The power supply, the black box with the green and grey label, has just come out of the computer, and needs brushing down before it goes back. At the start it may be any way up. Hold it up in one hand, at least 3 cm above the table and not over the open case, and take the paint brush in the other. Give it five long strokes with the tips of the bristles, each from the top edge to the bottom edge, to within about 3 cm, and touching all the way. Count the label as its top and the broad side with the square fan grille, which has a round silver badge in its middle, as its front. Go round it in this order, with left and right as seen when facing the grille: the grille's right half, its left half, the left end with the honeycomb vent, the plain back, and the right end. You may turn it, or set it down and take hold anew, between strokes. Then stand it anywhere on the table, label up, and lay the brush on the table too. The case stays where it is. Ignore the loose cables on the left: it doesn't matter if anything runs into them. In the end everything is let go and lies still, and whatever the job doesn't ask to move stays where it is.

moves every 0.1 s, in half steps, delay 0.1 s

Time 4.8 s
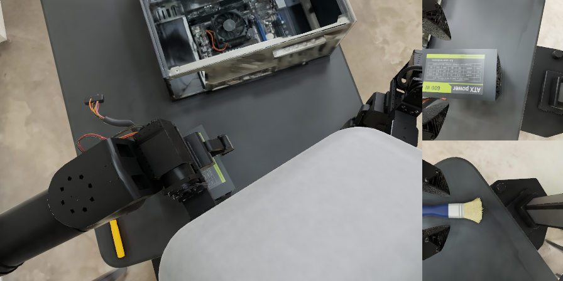C579 R580715282483591462408500540046e638615254 L492681273512599506411514456092e410631227

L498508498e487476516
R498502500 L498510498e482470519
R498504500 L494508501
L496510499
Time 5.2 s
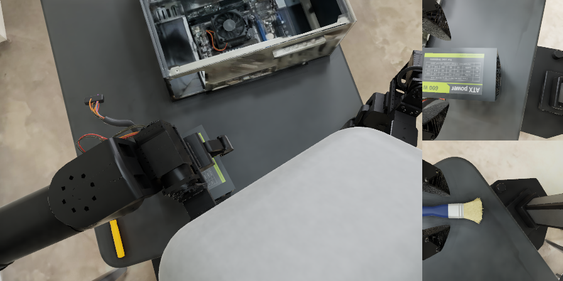C579 R580715281483591462408500540046e637615254 L492682273512599506411514456092e408628228

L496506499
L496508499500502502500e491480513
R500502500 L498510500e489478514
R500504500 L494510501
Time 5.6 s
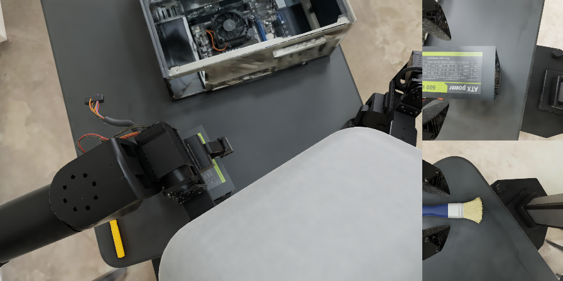C579 R580715281483591462408500540046e637615254 L491684273512599506411513457092e407626229

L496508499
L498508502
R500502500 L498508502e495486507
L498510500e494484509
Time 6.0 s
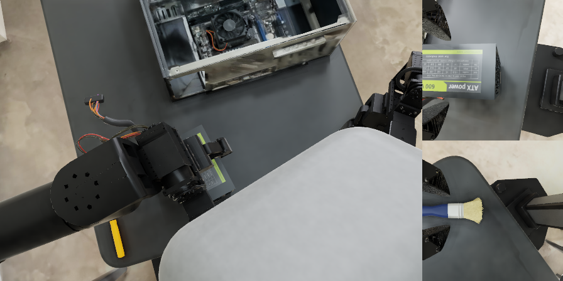C579 R580716281483591462408500540046e637616254 L491685272512599505411513457092e406625230

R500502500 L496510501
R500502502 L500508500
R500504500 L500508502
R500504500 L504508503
